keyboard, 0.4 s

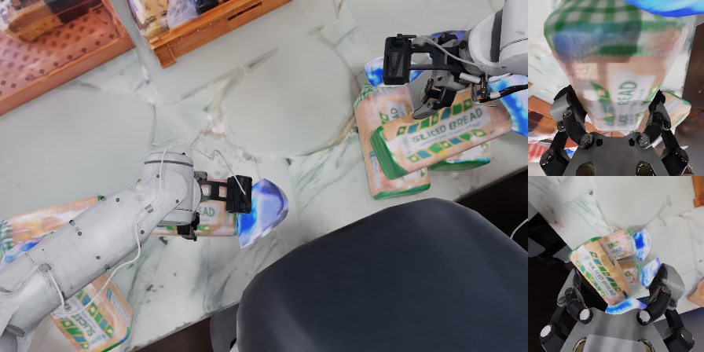R 268 761 295, -31 95 7, 11 -4 99, 120. L -143 908 92, 0 100 0, -1 0 -100, 111. Camera 1072, 0 99 17, 100 0 0

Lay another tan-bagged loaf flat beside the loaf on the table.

R> d14 f12 s25 i1 q13 l11 L> d16 r3 w12 e22 x31
